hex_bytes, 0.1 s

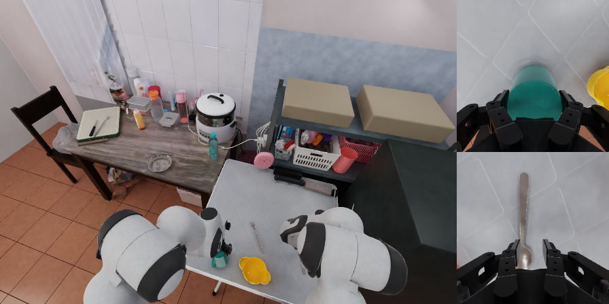R 401 1113 405, -1 100 0, -100 -1 -2, 32. L -11 1100 373, 13 99 -10, 93 -16 -34, 68. Camera 1188, 2 72 69, 100 -3 0

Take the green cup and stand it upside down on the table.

80F7E982D80980C8069FA800800800800800800000
